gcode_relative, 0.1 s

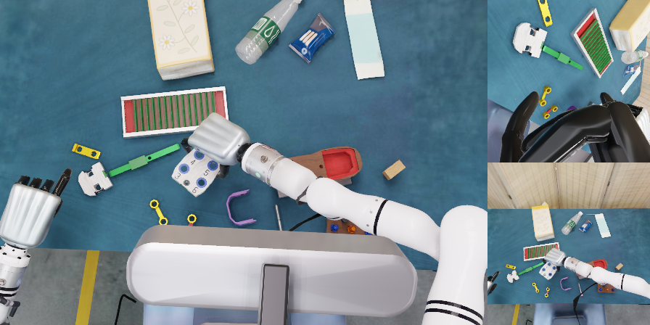R 393 87 141, -47 39 -79, 60 80 4, 72, tips -28 89 128, -41 146 140, -43 79 92, -54 79 74, -68 84 61. L 323 355 200, 42 -48 -77, 69 -39 61, 69, tips 36 79 130, 53 142 138, 49 78 87, 63 78 74, 72 83 55. Camera 209 1 1117, 19 1 -98, 3 -100 0

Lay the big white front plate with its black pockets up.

T1 G91 G1 X2.9 Y9.2 Z12.5 A2.0 B0.0 C2.6 S50.5
T2 G91 G1 X0.0 Y-6.6 Z1.3 A2.2 B-1.4 C-2.2 S78.0
